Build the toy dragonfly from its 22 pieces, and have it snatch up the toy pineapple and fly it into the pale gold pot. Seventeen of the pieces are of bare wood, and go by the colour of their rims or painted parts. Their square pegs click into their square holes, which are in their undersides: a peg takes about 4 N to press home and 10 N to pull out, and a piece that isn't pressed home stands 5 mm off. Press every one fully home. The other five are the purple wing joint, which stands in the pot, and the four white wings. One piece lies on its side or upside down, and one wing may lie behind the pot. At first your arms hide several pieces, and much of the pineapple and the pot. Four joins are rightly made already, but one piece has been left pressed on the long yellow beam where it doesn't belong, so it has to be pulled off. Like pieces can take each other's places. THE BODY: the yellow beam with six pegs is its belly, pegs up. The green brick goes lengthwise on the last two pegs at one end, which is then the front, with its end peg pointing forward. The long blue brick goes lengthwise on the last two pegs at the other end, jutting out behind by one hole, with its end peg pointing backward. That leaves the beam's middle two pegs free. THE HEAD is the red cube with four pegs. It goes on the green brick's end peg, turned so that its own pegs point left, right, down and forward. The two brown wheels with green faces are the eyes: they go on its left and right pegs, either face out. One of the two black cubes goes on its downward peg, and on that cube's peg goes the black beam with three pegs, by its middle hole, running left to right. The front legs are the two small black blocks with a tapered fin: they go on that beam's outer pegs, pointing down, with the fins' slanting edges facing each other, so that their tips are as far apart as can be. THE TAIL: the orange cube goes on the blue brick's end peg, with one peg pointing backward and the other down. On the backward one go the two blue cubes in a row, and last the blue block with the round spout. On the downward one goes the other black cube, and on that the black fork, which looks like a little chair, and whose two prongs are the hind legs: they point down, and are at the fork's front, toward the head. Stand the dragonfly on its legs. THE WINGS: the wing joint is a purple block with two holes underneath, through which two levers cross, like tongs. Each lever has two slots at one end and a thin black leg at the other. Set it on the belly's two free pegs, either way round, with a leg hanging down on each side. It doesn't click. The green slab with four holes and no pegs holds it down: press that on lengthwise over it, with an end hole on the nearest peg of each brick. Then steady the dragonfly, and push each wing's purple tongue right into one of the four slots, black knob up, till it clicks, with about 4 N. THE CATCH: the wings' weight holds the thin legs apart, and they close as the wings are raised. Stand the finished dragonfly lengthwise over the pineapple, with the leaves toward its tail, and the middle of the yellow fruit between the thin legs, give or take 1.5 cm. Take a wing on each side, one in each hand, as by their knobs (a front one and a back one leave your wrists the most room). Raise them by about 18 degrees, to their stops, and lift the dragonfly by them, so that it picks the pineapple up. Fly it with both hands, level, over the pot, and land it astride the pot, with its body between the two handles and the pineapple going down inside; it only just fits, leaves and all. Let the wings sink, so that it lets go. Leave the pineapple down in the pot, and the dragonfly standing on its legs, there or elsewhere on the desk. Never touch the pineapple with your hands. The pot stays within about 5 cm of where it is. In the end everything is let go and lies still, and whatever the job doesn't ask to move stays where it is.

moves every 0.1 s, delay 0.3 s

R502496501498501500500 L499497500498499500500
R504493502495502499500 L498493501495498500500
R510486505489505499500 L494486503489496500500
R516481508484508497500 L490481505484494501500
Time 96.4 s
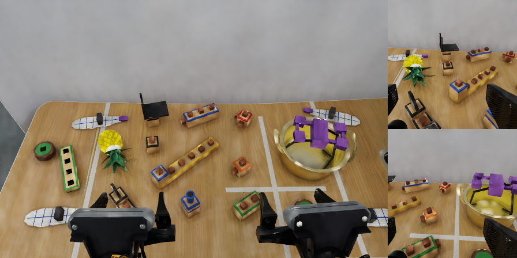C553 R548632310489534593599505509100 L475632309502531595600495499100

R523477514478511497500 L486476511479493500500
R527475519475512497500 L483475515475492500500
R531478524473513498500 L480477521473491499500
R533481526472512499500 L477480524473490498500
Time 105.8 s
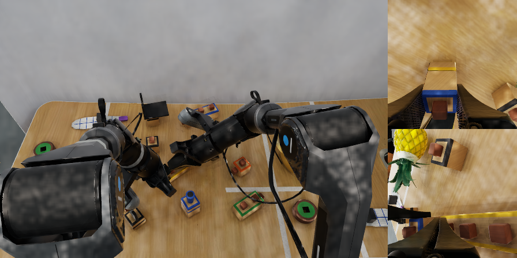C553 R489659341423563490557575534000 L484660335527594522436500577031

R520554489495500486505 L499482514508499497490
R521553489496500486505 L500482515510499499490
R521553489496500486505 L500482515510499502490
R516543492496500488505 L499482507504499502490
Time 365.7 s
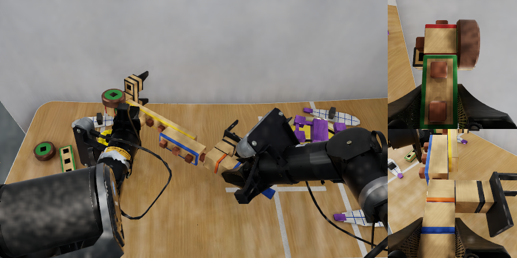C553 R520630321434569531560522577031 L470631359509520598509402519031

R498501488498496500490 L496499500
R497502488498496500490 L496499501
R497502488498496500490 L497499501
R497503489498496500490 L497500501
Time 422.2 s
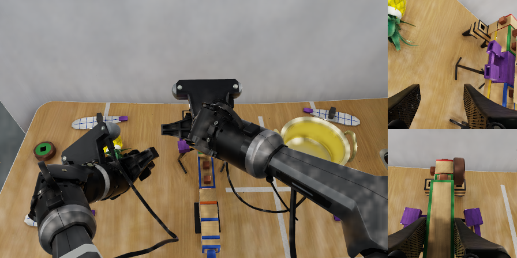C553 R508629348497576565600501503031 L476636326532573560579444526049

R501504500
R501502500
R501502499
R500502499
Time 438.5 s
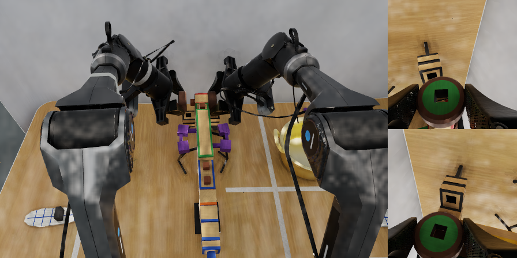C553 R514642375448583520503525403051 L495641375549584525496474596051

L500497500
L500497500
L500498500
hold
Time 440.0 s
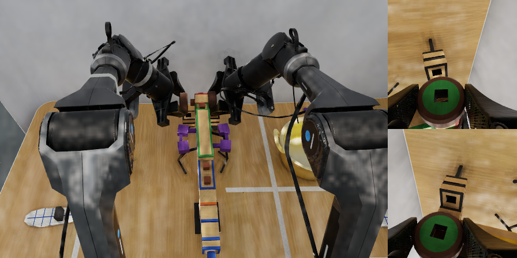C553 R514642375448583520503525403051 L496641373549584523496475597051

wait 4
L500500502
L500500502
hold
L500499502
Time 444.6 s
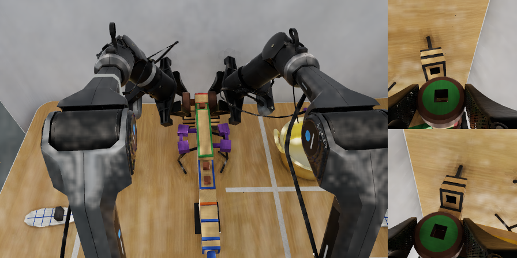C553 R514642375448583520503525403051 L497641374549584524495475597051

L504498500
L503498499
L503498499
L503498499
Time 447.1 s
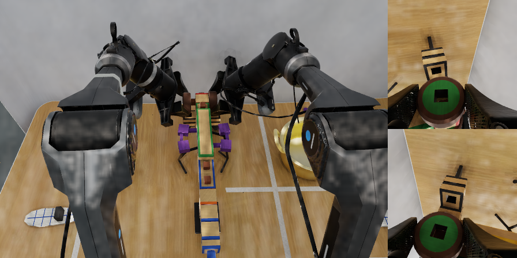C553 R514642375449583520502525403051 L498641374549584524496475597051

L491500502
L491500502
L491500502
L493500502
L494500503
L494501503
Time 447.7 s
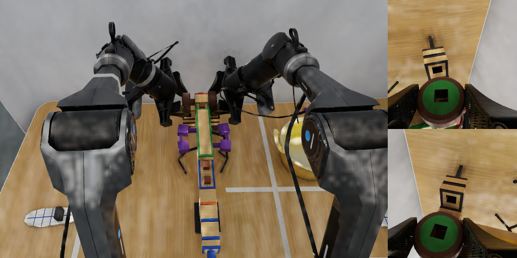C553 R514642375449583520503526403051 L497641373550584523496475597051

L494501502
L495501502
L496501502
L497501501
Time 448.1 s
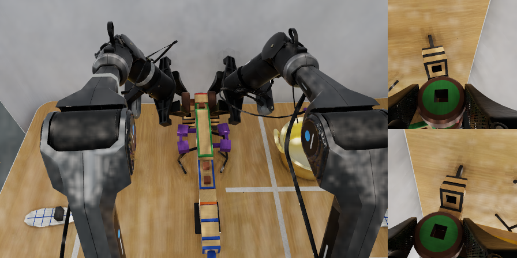C553 R514642375449583520503526403051 L497640373550583523496475597051

L497501501
L497501501
L498501501
L498501500
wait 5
L501501500
L502500500
L504500500
L505500500
L505500501
L506500500
L506500500
L505499500
L504499500
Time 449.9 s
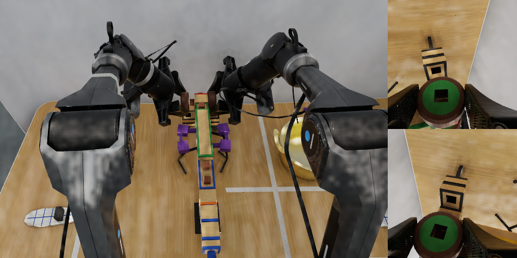C553 R514642375449583520503526403051 L497640374549584524496475597051

L503500500
L503499500
L503499500
L503499500
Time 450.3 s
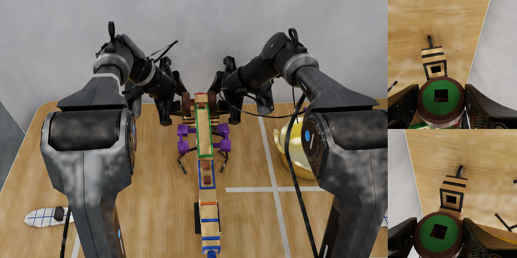C553 R514642375449583520503526403051 L497641374549584524496475597051

L503499500
L503499500
L503499500
L503499500
L502499499
L502499499
hold
L497500500
L493500500
L492500500
L490500500
L492500500
L492500500
L493501500
L493501500
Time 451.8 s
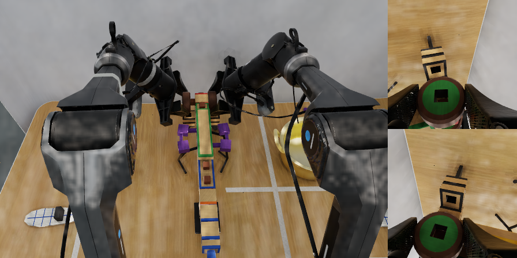C553 R514642375449583520503525403051 L497641374549584524496475597051

L493501500
L493501500
L494501500
L496501500
hold
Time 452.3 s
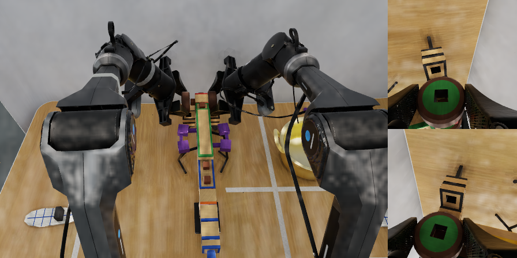C553 R514642375449583520503525403051 L497640374549584524496474597051

hold
hold
hold
L502501501499500501490
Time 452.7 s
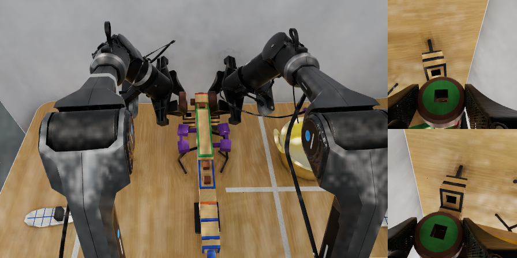C553 R514642375449583520503525403051 L496640374549584524496474597051

L504501501497500502490
L504501500497500502490
L503504499497500501490
L502506498
L501506499
L501505499
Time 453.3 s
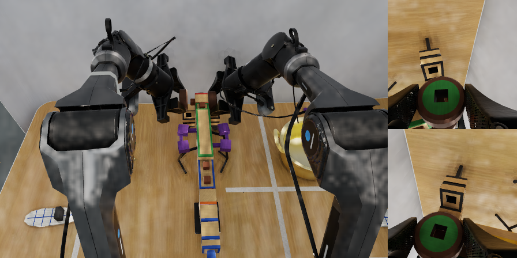C553 R514642375449583520503525403051 L496639375549584524496475597051

L501505499
L501504499
L501502499
hold
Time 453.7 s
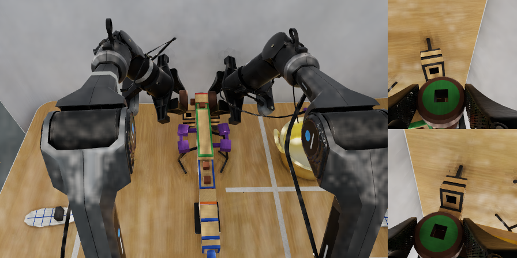C553 R514642375449583520503525403051 L496640374549584523496476597051

hold
hold
hold
L501500499
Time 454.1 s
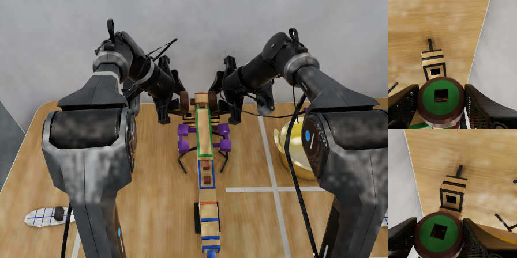C553 R514642375449583520503525403051 L496640374548585522496477597051

L502500499
L503500499
L504500499
L504499499
L504499499
L504500500
L505499500
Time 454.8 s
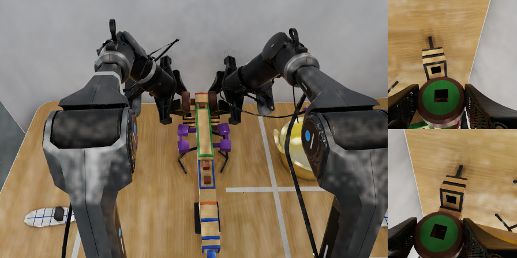C553 R514642375449583520503525403051 L497640374548585522496477597051

L505499499
L505499499
L505498499
L505498499
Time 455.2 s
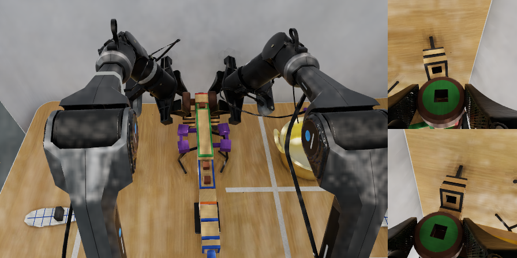C553 R514642375449583520503525403051 L497641374548585521496478597051

L505499499
L505499499
L505499499
L504499499
L504499499
L504499500
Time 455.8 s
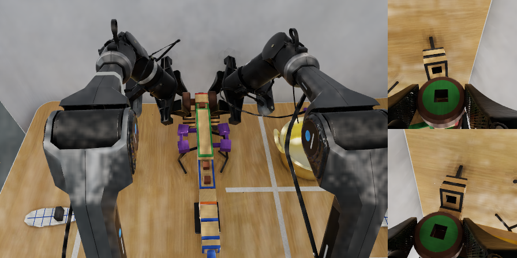C553 R514642375449583520503525403051 L497641374548585522496477597051

L503499500
L503499500
L503499500
L502499500
L502499500
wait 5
L497500500
L493500500
L492500500
L491500500
L491500500
L491500500
L491500500
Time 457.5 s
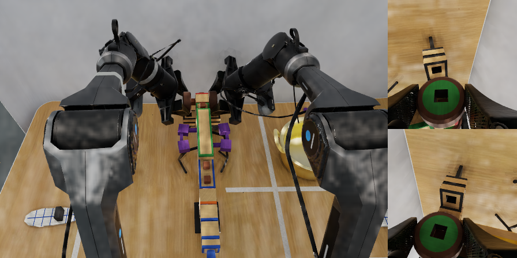C553 R515642375449583521502525403051 L498640374548585523496477597051

L491500500
L492501500
L493501501
L493502501
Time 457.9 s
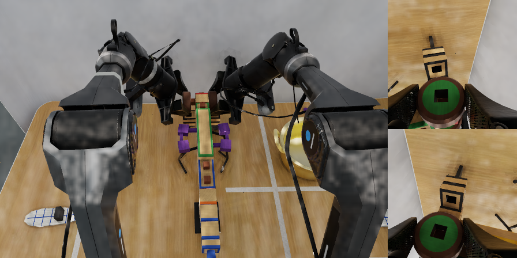C553 R514642375449583521503525403051 L498640374548585522496477597051

L494502502
L495502502
L497502502
L497502501
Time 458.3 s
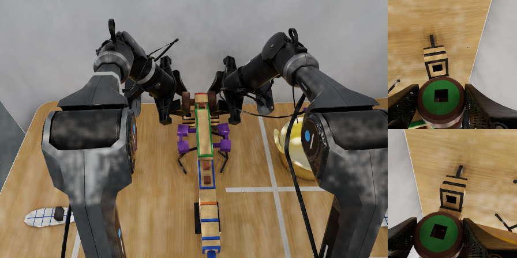C553 R514642375449583520503526403051 L497640373549584522497477597051

L497501501
L497501501
L498501501
L498501501
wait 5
L502500500
L503500501
L504500501
L505500501
L506499501
L507499501
L506499501
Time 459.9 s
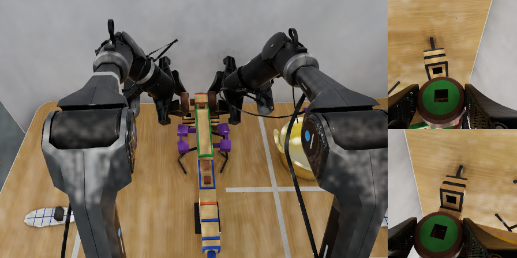C553 R514642375449583520503526403051 L496640373549585521496477597051

L504499501
L504499501
L504499501
L504499501
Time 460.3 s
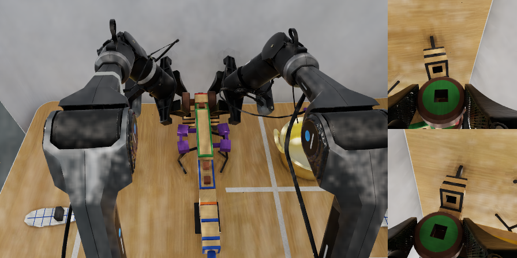C553 R514642375449583520503526403051 L497641373548585521496478597051

L503499500
L503499500
L503499499
L502499499
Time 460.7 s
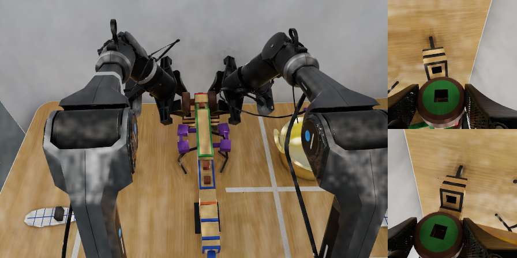C553 R514642375449583520503526403051 L497641374548585522496477597051

L502499499
L502499499
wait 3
L497500500
L493500500
L492500500
L491500500
L491500500
L491501500
L492501500
L492501499
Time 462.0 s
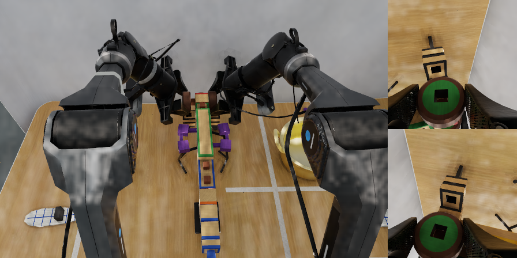C553 R514642375449583521503525403051 L498640374548585522496476597051

L492501499
L492501500
L493501500
L495501501
L497501500
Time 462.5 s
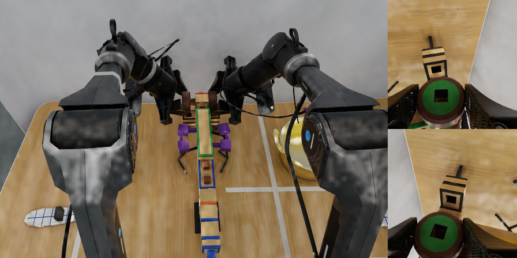C553 R514642375449583521503525403051 L497640374549585522497477597051

hold
hold
hold
hold
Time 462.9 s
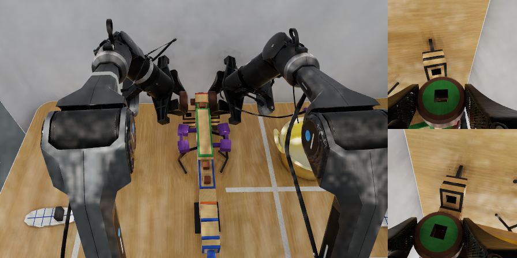C553 R514642375449583521503525403051 L496640374548585522496477597051

L501501500498501501490
L503501500496501501490
L503501500496501501490
hold
L502501499
L502500499
L502500499
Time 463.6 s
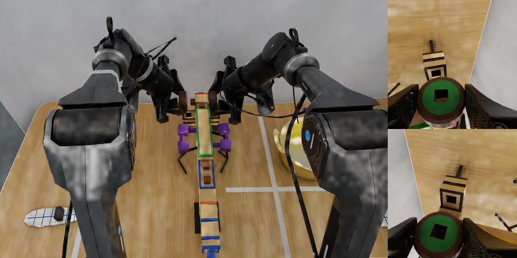C553 R514642375449583521503525403051 L495640374548585520497479598051

hold
hold
hold
hold
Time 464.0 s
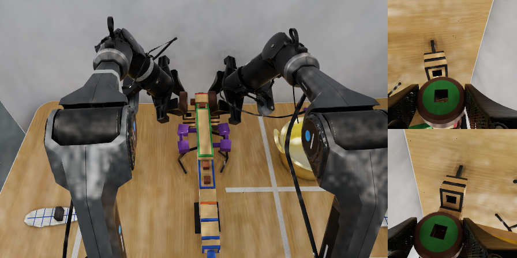C553 R514642375449583521503525403051 L496641374548586519497480598051

hold
L500499500
L501498500
L502498500
L503498500
L503499500
L504499500
L504499500
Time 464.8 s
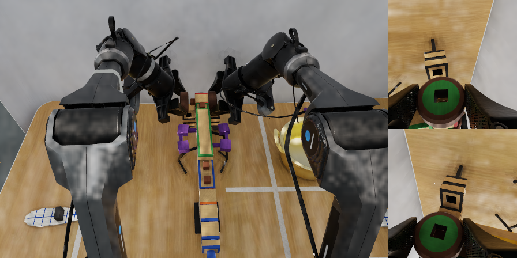C553 R514642375449583520503525403051 L496641374548586518497481598051

L504498501
L504498501
L505498501
L505498501
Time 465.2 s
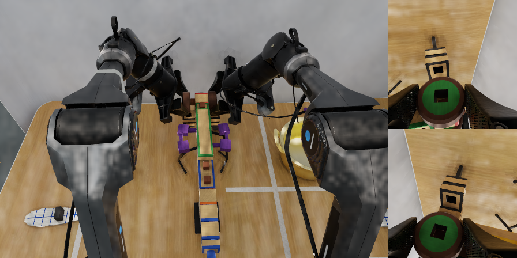C553 R514642375449583520503525403051 L497641374548586518498481598051

L505498501
L505498501
L505498501
L505498501
